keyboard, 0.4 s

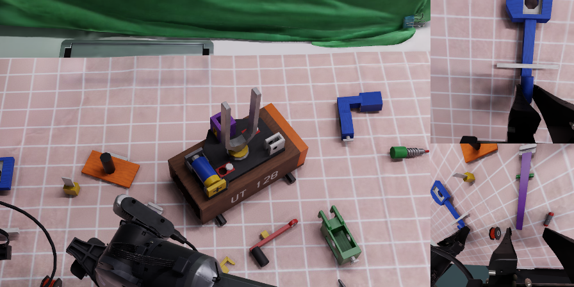R -150 796 228, -27 95 14, 84 31 -45, 66. L -365 830 273, -2 96 26, 100 0 6, 21. Camera 861, 0 87 49, 100 0 0

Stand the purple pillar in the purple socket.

R> s1 L> f7 w1 x21
